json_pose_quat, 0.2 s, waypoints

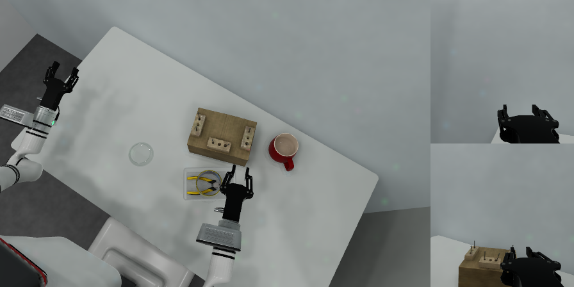R 425 -215 210, 95 28 -12, 29 -95 11, 30. L 453 421 176, 98 16 14, 16 -99 5, 62. Camera 258 -222 986, 25 13 -96, 49 -87 1
{"right": {"position": [0.425, -0.215, 0.210], "rotation": [0.058, -0.735, -0.145, -0.660], "gripper": 0.030}, "left": {"position": [0.453, 0.421, 0.176], "rotation": [0.044, -0.653, -0.070, -0.753], "gripper": 0.062}}

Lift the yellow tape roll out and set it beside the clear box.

{"right": {"position": [0.416, -0.200, 0.194], "rotation": [0.063, -0.792, -0.146, -0.590]}}
